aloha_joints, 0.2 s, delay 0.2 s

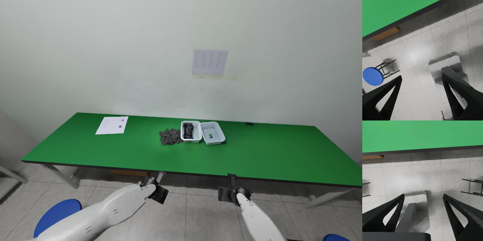R joints 15 -23 15 113 -70 -54 -59, 414 -223 206, 36 -5 -93, -15 -99 0, 89. L joints 16 51 -55 -111 93 55 -56, 415 189 215, 21 0 -98, -38 -92 -8, 89. Torso joints -63. Base. Camera 155 60 985, 76 -1 -65, 0 -100 2
[0.277, 0.885, -0.953, -1.944, 1.617, 0.952, -0.974, 0.99, 0.264, -0.405, 0.259, 1.970, -1.229, -0.948, -1.034, 0.99, -0.063, 0.000, 0.000, 0.000]

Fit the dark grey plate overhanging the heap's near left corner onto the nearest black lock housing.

[0.287, 0.890, -0.951, -1.942, 1.617, 0.949, -0.967, 0.99, 0.264, -0.405, 0.259, 1.970, -1.228, -0.948, -1.034, 0.99, -0.063, 0.000, 0.000, 0.000]
